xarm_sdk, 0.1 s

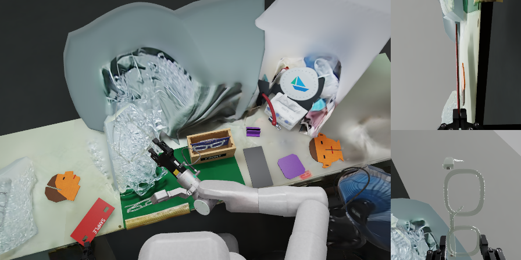R 444 111 265, 71 67 20, 21 -47 86, 46. L 165 393 24, 98 19 0, 0 -1 -100, 2. Camera 73 -12 1133, 44 -2 -90, -6 -100 -1
right.set_servo_cartesian([443.5, 110.8, 265.1, 76.9, -28.4, 139.7])
right.set_gripper_position(555)
left.set_servo_cartesian([165.3, 393.4, 24.4, -90.2, -0.5, -79.3])
left.set_gripper_position(30)

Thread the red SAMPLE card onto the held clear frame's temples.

right.set_servo_cartesian([443.6, 110.7, 264.9, 76.9, -28.4, 139.7])
right.set_gripper_position(5)
left.set_servo_cartesian([164.4, 392.5, 36.1, -89.9, -0.2, -79.4])
left.set_gripper_position(0)
